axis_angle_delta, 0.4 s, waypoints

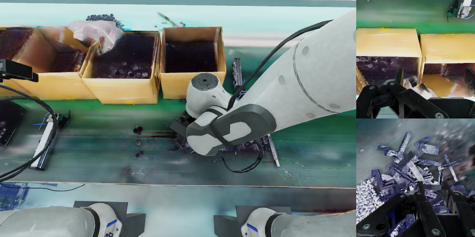R 354 -48 35, 0 0 -100, 57 82 0, 29. L 346 427 380, 46 0 -89, -2 100 -1, 88. Camera 67 13 713, 46 1 -89, 3 -100 0

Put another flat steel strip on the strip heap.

right position: 0.0 -2.0 -0.1; rotation: 0.01 0.00 1.00 5.0; gripper: 0.0
left position: 0.0 0.0 0.0
